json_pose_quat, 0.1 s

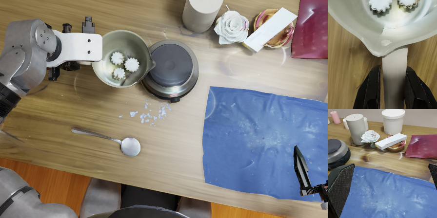R 230 -277 189, 89 38 -27, 37 -93 -7, 82. L 307 204 124, 11 -26 -96, -97 -22 -5, 20. Camera 141 33 870, 14 -2 -99, 21 -98 5
{"right": {"position": [0.230, -0.277, 0.189], "rotation": [0.142, -0.787, -0.129, -0.586], "gripper": 0.082}, "left": {"position": [0.307, 0.204, 0.124], "rotation": [0.068, 0.772, -0.619, 0.126], "gripper": 0.020}}

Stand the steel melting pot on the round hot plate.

{"left": {"position": [0.310, 0.190, 0.123], "rotation": [0.066, 0.778, -0.612, 0.127], "gripper": 0.000}}
